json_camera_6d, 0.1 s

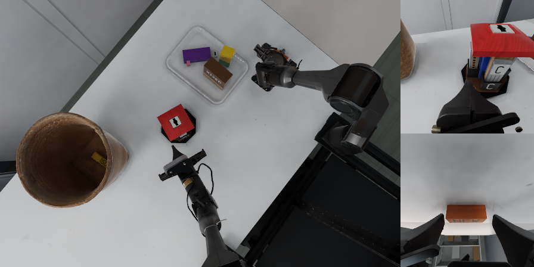R 282 -280 934, 39 -49 78, -80 -59 3, 84. L -86 50 868, -45 -73 52, 87 -50 5, 0. Camera 938, 0 -7 -100
{"right": {"position": [0.282, -0.280, 0.934], "rotation": [-0.446, 0.641, 0.625, -0.804, -0.593, 0.034], "gripper": 0.084}, "left": {"position": [-0.086, 0.050, 0.868], "rotation": [-0.226, -0.476, -0.850, 0.866, -0.498, 0.049], "gripper": 0.000}}

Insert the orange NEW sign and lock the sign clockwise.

{"right": {"position": [0.286, -0.279, 0.938], "rotation": [-0.444, 0.639, 0.628, -0.801, -0.597, 0.041], "gripper": 0.084}, "left": {"position": [-0.086, 0.051, 0.868], "rotation": [-0.226, -0.476, -0.850, 0.866, -0.498, 0.049], "gripper": 0.000}}
